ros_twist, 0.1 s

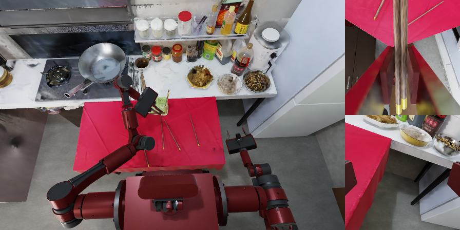R 386 -423 131, 92 0 -40, 13 -95 28, 92. L 479 55 271, -28 -66 -70, 87 -48 10, 12. Camera 18 -21 1273, 40 0 -92, -4 -100 -2

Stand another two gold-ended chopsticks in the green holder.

right_twist: {linear: {x: 0.000, y: 0.000, z: 0.000}, angular: {x: 0.00, y: 0.00, z: 0.00}}
right_gripper: {position: 0.092}
left_twist: {linear: {x: 0.188, y: -0.038, z: 0.184}, angular: {x: -0.74, y: 0.56, z: 0.73}}
left_gripper: {position: 0.000}
